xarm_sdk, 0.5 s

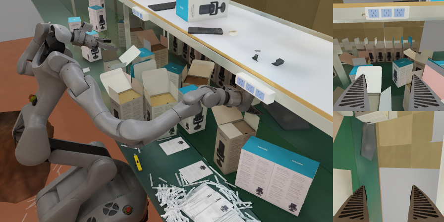R 774 -519 352, 95 -10 -30, 30 -3 95, 119. L 334 320 408, 93 -1 -37, -2 -100 -3, 119. Base. Camera -161 -1315 1078, 38 73 -56, 89 -46 0
right.set_servo_cartesian([774.3, -519.3, 352.3, 107.7, -0.2, 84.1])
right.set_gripper_position(841)
left.set_servo_cartesian([333.5, 320.0, 408.2, -175.3, -68.5, -5.8])
left.set_gripper_position(843)
base.move(0.0, 0.0, 0.0)

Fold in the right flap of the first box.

right.set_servo_cartesian([715.9, -515.0, 345.6, 107.3, 0.0, 84.0])
right.set_gripper_position(849)
left.set_servo_cartesian([333.6, 320.1, 408.1, -175.3, -68.5, -5.8])
base.move(-0.1, 0.0, 0.0)
